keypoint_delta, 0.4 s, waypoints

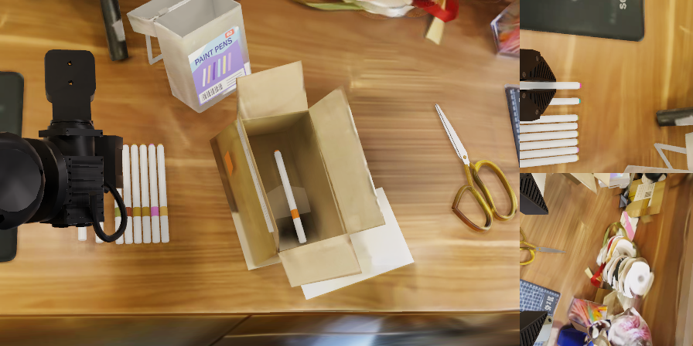R 628 593 292, -34 59 73, 89 -3 45, 108. L -22 828 313, -4 95 31, 99 0 10, 9. Camera 863, 23 90 36, 97 -25 0

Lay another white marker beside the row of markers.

L499515500491500499508500501
